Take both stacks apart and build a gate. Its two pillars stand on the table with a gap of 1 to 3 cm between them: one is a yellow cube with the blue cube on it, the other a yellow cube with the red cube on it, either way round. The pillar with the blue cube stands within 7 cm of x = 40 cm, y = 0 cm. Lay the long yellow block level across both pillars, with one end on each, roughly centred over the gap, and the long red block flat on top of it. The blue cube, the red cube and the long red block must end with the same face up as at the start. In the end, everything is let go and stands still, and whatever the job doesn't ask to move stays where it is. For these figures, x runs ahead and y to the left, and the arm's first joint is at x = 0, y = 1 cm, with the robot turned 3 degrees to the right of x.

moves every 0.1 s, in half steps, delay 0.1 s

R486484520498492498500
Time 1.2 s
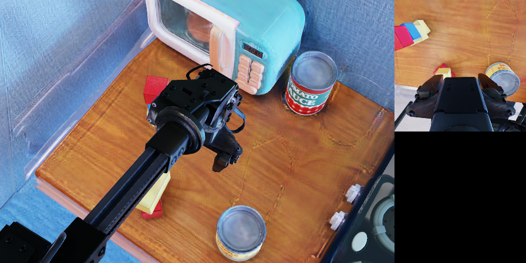C566 R502666320491600501413492548051

R474468537498484496500
R457464569499472492500
R445468588499466490500
R440488593499462490500
R439502589499458490500
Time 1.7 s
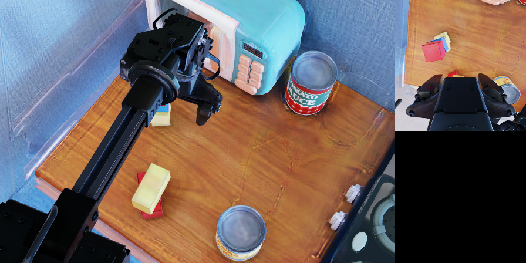C566 R495659334496600501405496531051

R457516565501470492500
R473524547505482493500
R492512519502494496500
R504500500500500500500
R506496495
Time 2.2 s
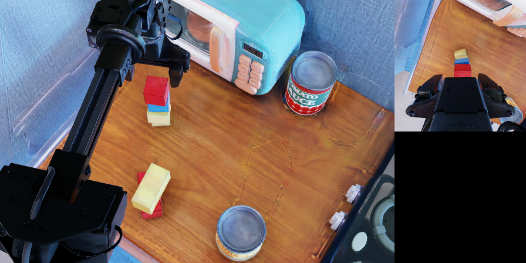C566 R487662346500600500401500516051

R506494497
R504494498
R502494498
R504496498
R502496498
R502496498
R502494500
R504494500
R502496498
R504494498
R504496498
R502496498
R502496498
R504494500
R510512495498502498500
R515530488
R515534490
R509538491
R510532495496500498500
R507530493
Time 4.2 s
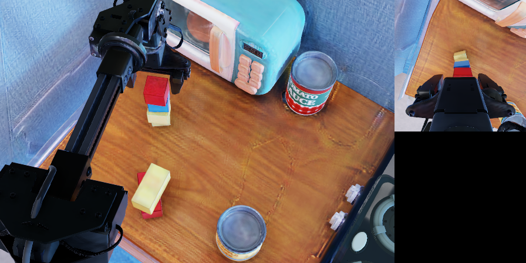C566 R487667345501600501401500515051

R508522495498502498466
R507516493498502500466
R504504498500500500479
R500496500502500500490
R500496498500500500490
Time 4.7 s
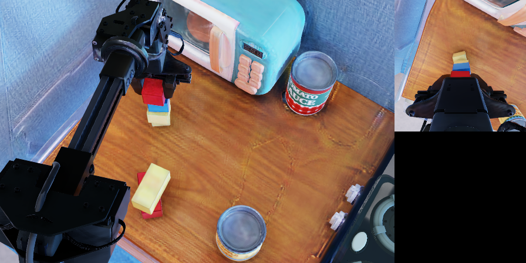C566 R488671345501600500401501515028

R502498498500502500490
R504498498
R504500498
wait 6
R485482490
R470468481496502498490
R451470473500510498490
R440476468506518497490
R434504463506516499490
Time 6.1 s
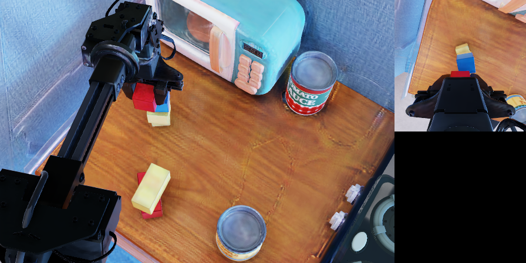C566 R483668341500600498403501524029

R438526463506514499490
R459556472500508500490
R476576484496502498490
R489578493
R493580493
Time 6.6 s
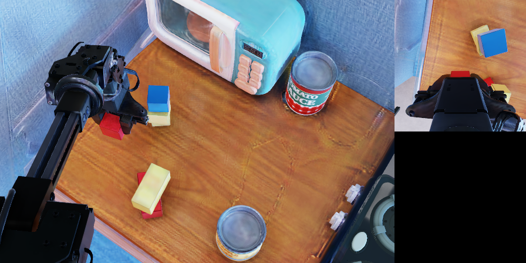C566 R474679335501600502406500533029

R495562494
R498546496
R498520500
R498502502500498500490
hold
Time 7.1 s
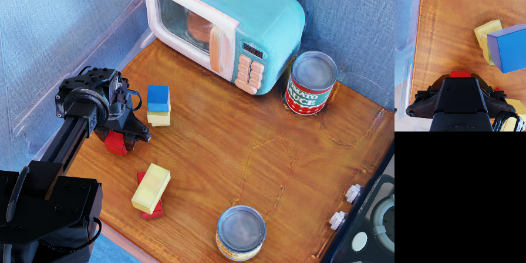C566 R473690334501600500406501533029

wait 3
R499502510502502502490
R498506518504502504490
R496516504
R497524494498502502490
R499518492
R497514494
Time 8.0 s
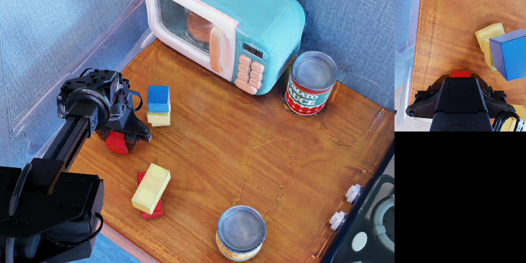C566 R473692335501600501406500533029

R500504498498502500514
R502500502498502500514
R500500500498500500510
hold
hold
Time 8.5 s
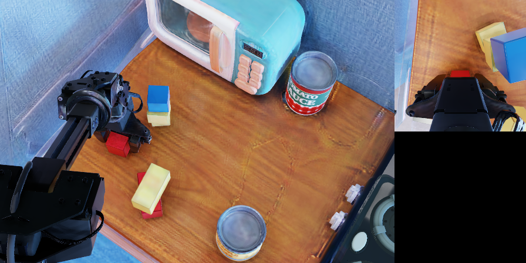C566 R473692335501600501406500533041

hold
R498474504500500502510
R499442508502500502510
R507414505502500502506
R515390510508502501500
R534400520504490502500
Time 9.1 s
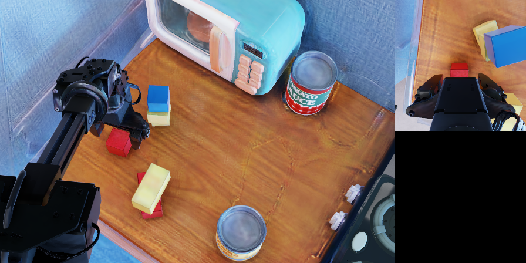C566 R473683334501600498406501533051

R550416531500476502500
R567448539500472502500
R573476542502468502500
R556510534502480502500
R539522528504490502500
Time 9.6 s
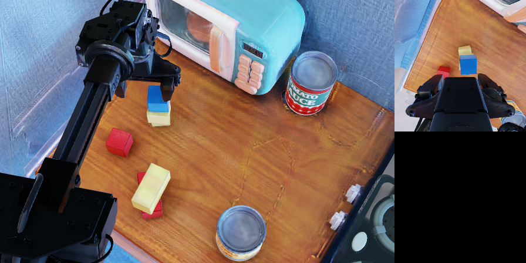C566 R486668343502600501400502508051

R515514512
R500504500498500502500
hold
hold
hold
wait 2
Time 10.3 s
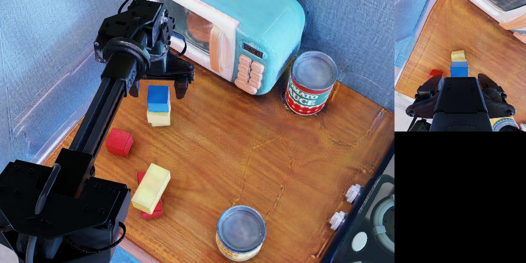C566 R488670345501600500400501504051

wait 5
R498518496498502500500
R495536494
R495544494
R493550493494498499500
R493540495494498499466
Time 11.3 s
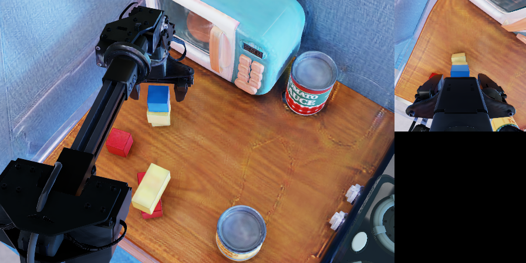C566 R488674345501600501400501505051

R497530494496500500466
R504512496498502500479
R506500497500502500489
R502502496500500500490
R500504498498500500490
R498504498
R500504496
R498504496
R500504496
R498504498
R498506496
R500504496
R500504498
R500504498
R498504496
R500504496
R500504498
R500504498
R498504498
R515480494502500498490
R532454495504502498490
R565468473500510500490
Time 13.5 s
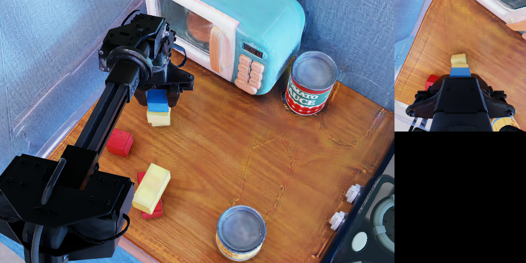C566 R489677344500600500400500505029

R595484451498518502490
R627496446498526502490
R647500446500528502490
R651520447502528500490
R650540452504526496490
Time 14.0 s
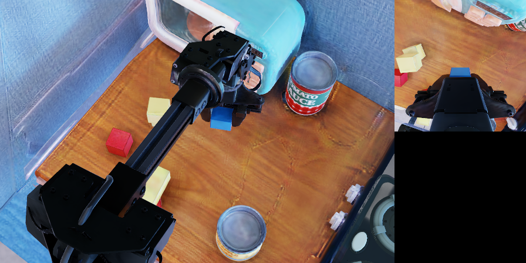C566 R514674335500600501402500520029

R620562455502522498490
R592572462502518498490
R543566471498510502490
R510556481494502505490
R497526494
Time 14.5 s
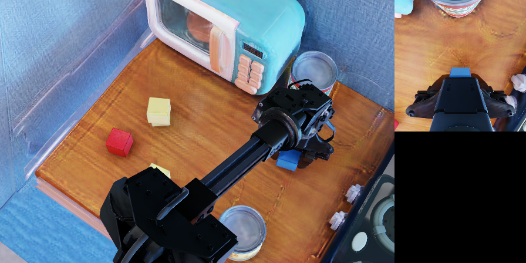C566 R536688326500600500406500534029

R498502502498498498490
R500496502
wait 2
R502496500
R502496498
hold
R493508507502496500490
R485520514502494502490
R489522509
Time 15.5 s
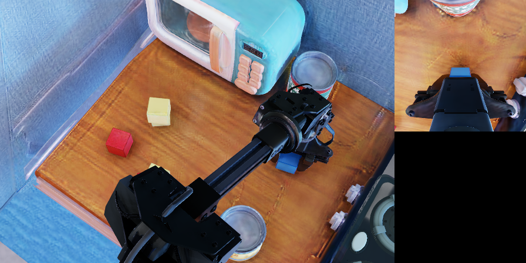C566 R536689326500600500406500534029

R491520507
R494516503
R494510503
R498502500502500500514
R502498498500500498514
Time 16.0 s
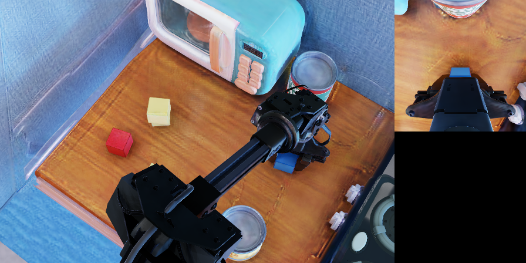C566 R535692327500600500406500533030

R500500498500500500510
hold
hold
hold
R504472500500500500510
R510442497502500500510
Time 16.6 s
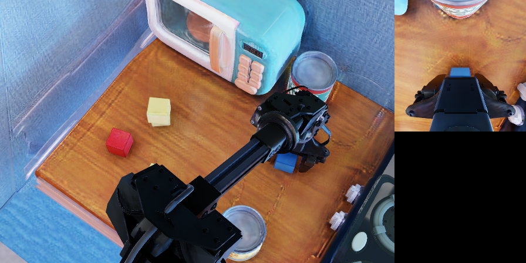C566 R535692327500600500406500534046

R477422507500496498506
R443410516498494498500
R407426532500488496500
R379448551503482494500
R355474556504478496500
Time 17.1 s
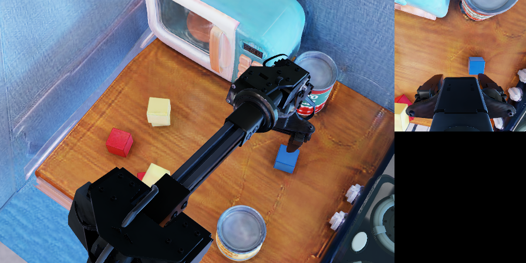C566 R524677331500600501405500530051

R349486555504476496500
R361498553502476496500
R377504550500480496500
R413516530498486498500
R447530510496490498500
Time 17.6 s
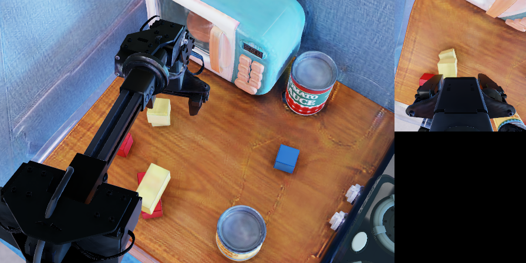C566 R491675342500600501401499516051

R482518502
R502504500498500498500
R506498497
R506500497
hold
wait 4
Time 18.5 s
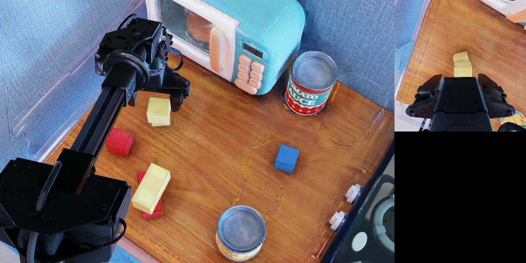C566 R487677344500600501401500513051

hold
hold
hold
R506514497
R513532495500502502500
R511544495
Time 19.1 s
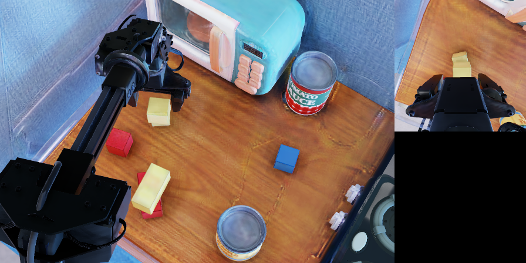C566 R487678344501600501401500513051

R506548495
R504536496498502502466
R500526496496500502466
R500508500500500502479
R498498502500500500488
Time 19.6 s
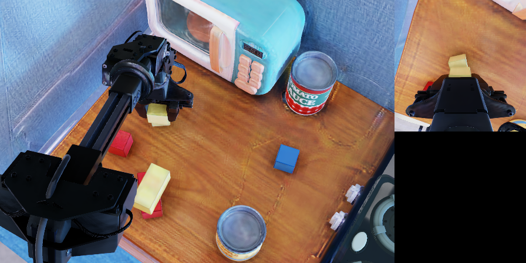C566 R488685343500600500401500514030

R500498502500500500488
R498500502500500502488
R498502502
hold
R518480502502502502490
R539456506504506502490
R568462501502514504490
R591472500500518504490
R600498497500522504490
R604520497500522502490
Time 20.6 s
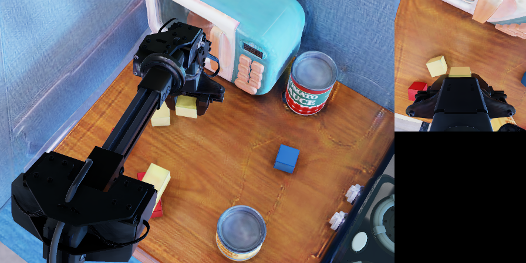C566 R501679343501600501403501522030

R588542498502518502490
R575550506506514501490
R540550498502508504490
R511546493498504504490
R496520498
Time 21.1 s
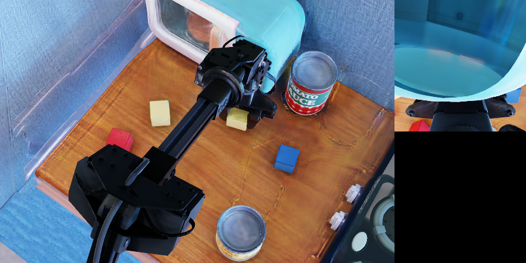C566 R518689342501600500406501534030

R493498507
R495494507
R494498505
R498498502
R496498504
R496498504
R496498504
R498500504
R498498504
R496498504
R496500502
R496500502
R496498504
R496498504
R496500502
R485512506502496502490
R475522513502492504490
R479520510502494504490
R487520505
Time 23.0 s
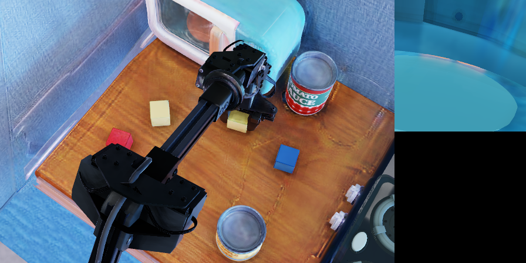C566 R518691343501600500406501533030

R489514505
R490512505
R496504504502500502514
R502498500500502502513
R498498502500500502509
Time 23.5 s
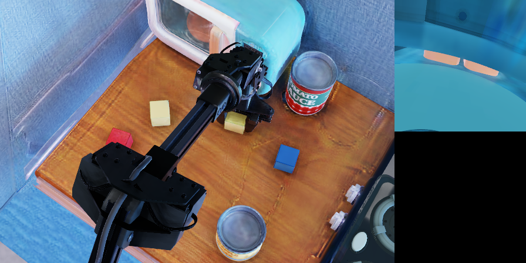C566 R517692343501600500406501533036

hold
R496502502
R496502502
hold
R496500502
R496502502
hold
hold
R496502500
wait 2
R500472504502500502511
R503444506504498500511
R474440505502490502506
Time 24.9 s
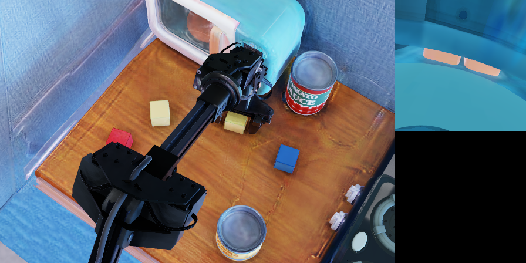C566 R517692342500600499406500533048

R448438506502482502500
R415458513504468500500
R391480518506458499500
R383494517504456500500
R385494516506456499500
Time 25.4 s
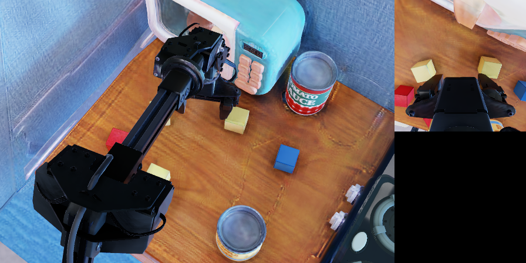C566 R501683344500600499401500512051

R415510509502468502500
R446526502498480500500
R480514500500494500500
R502498500
R504494502
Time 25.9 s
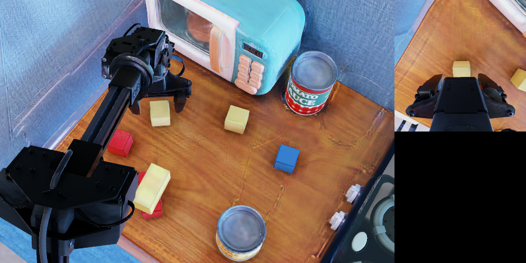C566 R487685346500600500400500494051

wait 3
R512514497500504498500
R521530494500508498500
R517538494500508498500
R511544493
R507536493498502500466
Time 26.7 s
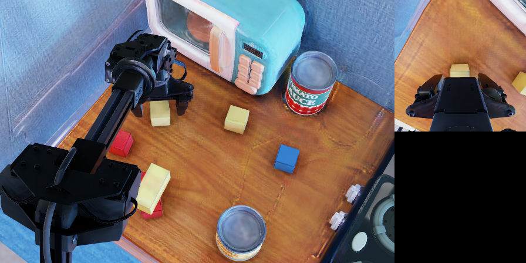C566 R488689346500600501400500494051

R504526496498502500466
R498510500498500500479
R496498502500498500489
R498502500500498500489
R500504498498500500490
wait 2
R523478485500512500490
R543454471498524502490
R575444454498538502490
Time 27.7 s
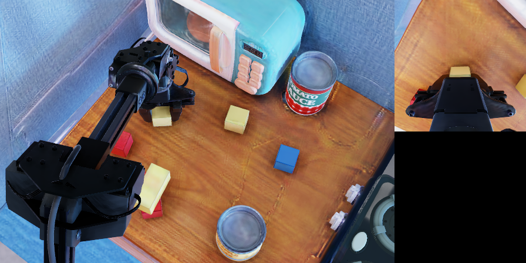C566 R490691344499600499400499498029

R601438445502550500490
R603478445504550500490
R597522451504546500490
R563540465500532500490
R534536478500518500490
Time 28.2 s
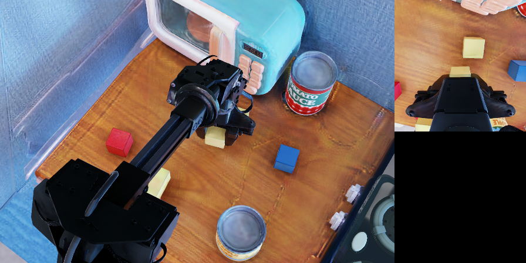C566 R511686333500600501405500531029

R507522491498504502490
R498502500500498500490
R496496502
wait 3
R494508503
R485520508500498502490
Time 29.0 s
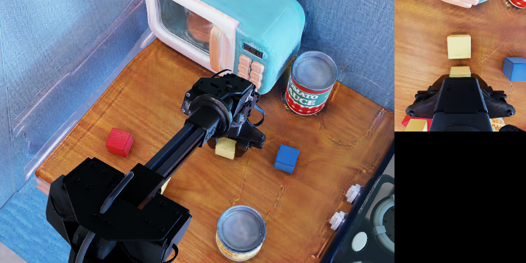C566 R513689332500600501406500535028

R489520505
R492520501
R494516501
R494510503
R498502502500500500514
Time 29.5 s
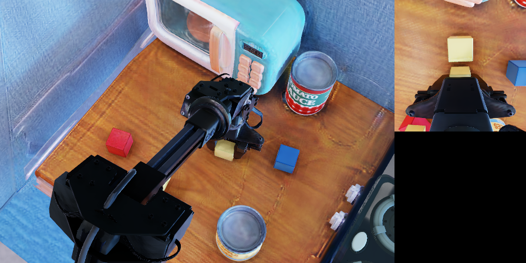C566 R513692332500600501406500534028

R500498502500498500514
R500500500500498500510
hold
hold
hold
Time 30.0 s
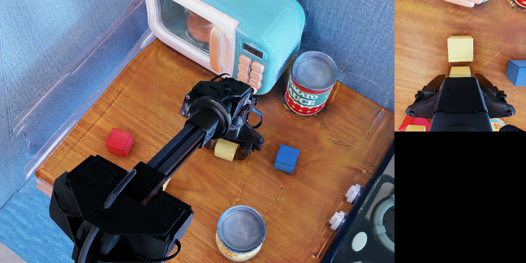C566 R513692332500600501406500534041

R502474504502502500511
R505448508504502500511
R482444502500500498506
R461442494496498498500
R430460502500496496500
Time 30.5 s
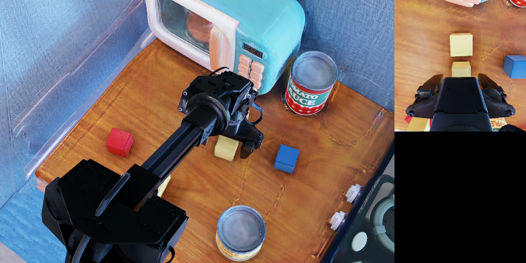C566 R511684332500600500406500535051

R403482511506494495500
R380492507504492498500
R368492508502494498500
R380494507502492498500
R388496506502490498500
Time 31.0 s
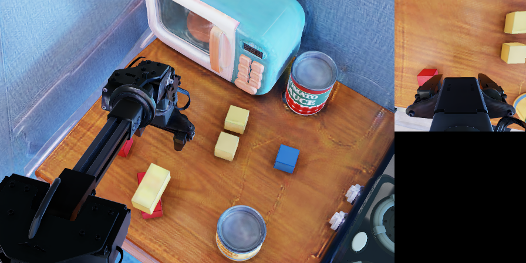C566 R483683333499600500406499534051

R426512500498494498500
R455526497496494498500
R486518498
R502504498500498498500
R506500497
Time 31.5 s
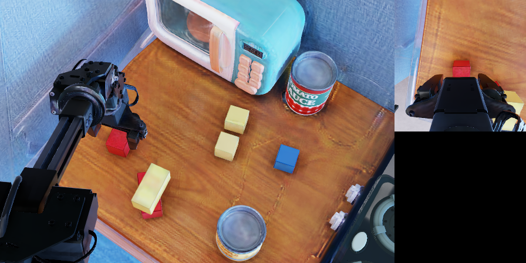C566 R472685334499600500405499532051

hold
hold
hold
hold
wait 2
R506514499500502500500
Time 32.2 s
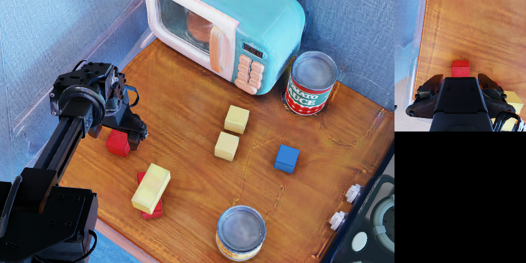C566 R473685333500600500405500532051

R510528497498506500500
R510536495
R506544495
R506534495498502498466
R503526494498502498466
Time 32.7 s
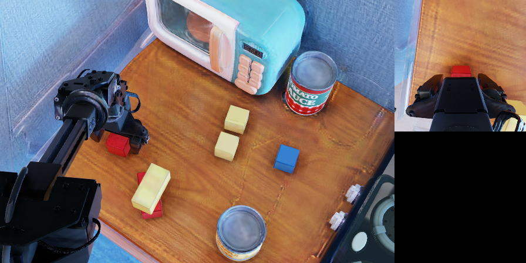C566 R473691334500600501405500532045

R498510496498500500479
R494498503498500502490
R496500500498500502490
R498500500498500502490
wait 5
R523474510502502502490
R548446517
R587434521502504502490
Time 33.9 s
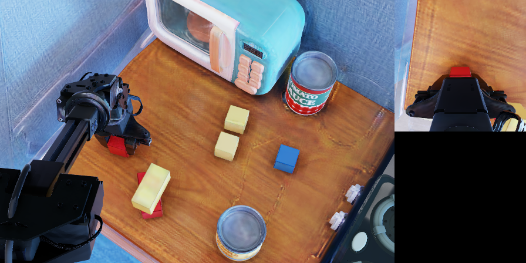C566 R475691334501600499405501530029

R615434526502506504490
R636450528502508504490
R646470528504510502490
R633496522500510502490
R619506517500508502490
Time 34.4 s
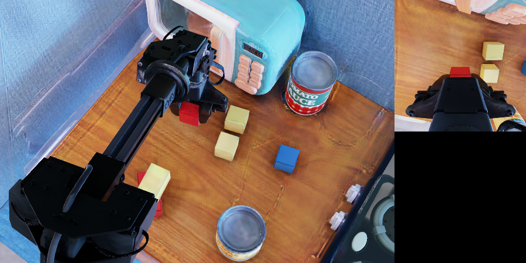C566 R503679341501600500405501532029

R582514515504504502490
R552518514506504499490
R519510506
R496502502498498502490
R494496499
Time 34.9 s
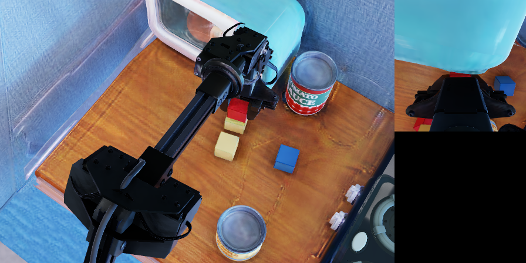C566 R518682343501600501406501535029

R496496502
R498496502
R498496500
R498496502
R498496502
R498496500
R498496500
R498496502
R500496500
R498496502
R498496502
R498496502
R492508503
R482520504502496502490
R486524502
R492518499
R494510503
R494508503
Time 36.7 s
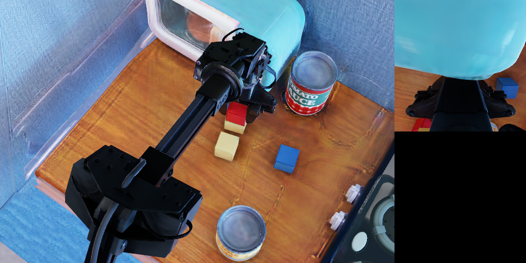C566 R517684343501600501406500535029

R498504500500500502514
R502498500500502500514
R502498500500500500510
hold
hold
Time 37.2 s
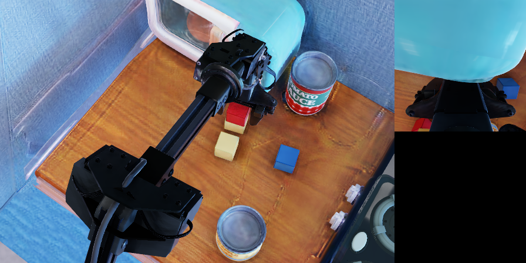C566 R517685343501600500406500535041

hold
R500472502502500500510
R500442502502500502510
R517436490504500500506
R534436482506500497500
R554464458506498497500
R578492437506496497500
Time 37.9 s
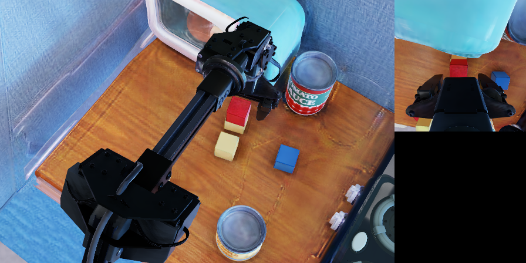C566 R519677341500600500405500531051

R583526427502498500500
R577552429498500502500
R547552453
R523548473
R505524491
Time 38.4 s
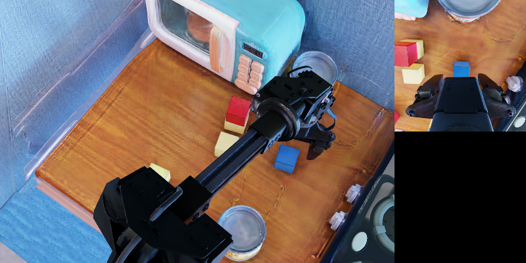C566 R535683328501600501404501528051

R496500502500500500500
R498494504
R498496502
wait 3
R500496502
hold
R494514503500498502500
R489528507500496502500
R489538507
R492546501
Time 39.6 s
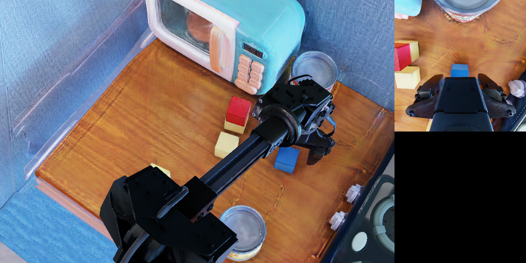C566 R536687328501600501404501528051

R492538499498498502466
R492528501498498502466
R498512498498500500479
R502500498500500500489
R502500500500500500489
